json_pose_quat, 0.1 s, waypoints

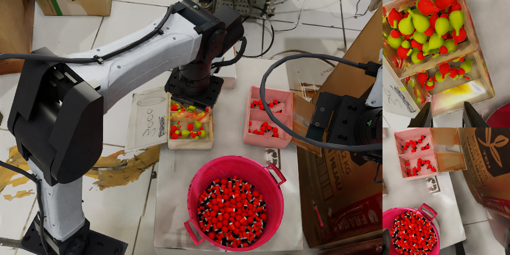R 271 -175 298, 42 0 -91, -2 -100 -1, 98. L 342 85 117, 4 -1 -100, -5 -100 1, 27. Camera 4 0 713, 43 11 -90, 32 -95 4
{"right": {"position": [0.271, -0.175, 0.298], "rotation": [0.001, -0.977, 0.008, -0.214], "gripper": 0.098}, "left": {"position": [0.342, 0.085, 0.117], "rotation": [0.004, 0.999, -0.027, 0.019], "gripper": 0.027}}

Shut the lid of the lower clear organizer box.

{"right": {"position": [0.272, -0.175, 0.299]}, "left": {"position": [0.368, 0.096, 0.119], "rotation": [-0.001, 1.000, -0.025, 0.002], "gripper": 0.026}}
